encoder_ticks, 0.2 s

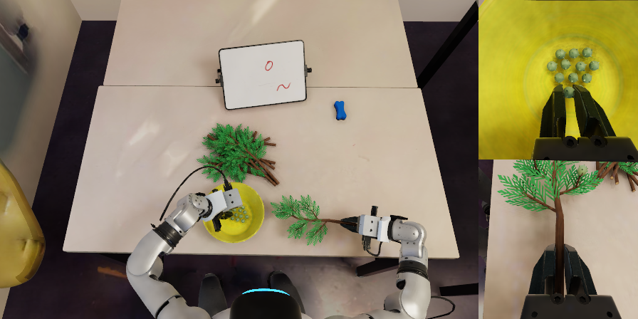R joints -32 -66 31 42 40 -34 80, 283 -228 71, 26 79 -56, 96 -13 25, 9. L joints -62 55 -58 5 -42 43 -45, 314 91 31, 16 -49 -86, -94 -34 2, 11. Camera 59 41 1008, 40 3 -92, 3 -100 -1
1689,1293,2402,2525,2503,1656,2954,9,1344,2676,1387,2102,1571,2542,1536,11

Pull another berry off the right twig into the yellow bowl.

1689,1293,2402,2525,2503,1656,2954,0,1349,2679,1393,2098,1566,2545,1540,22
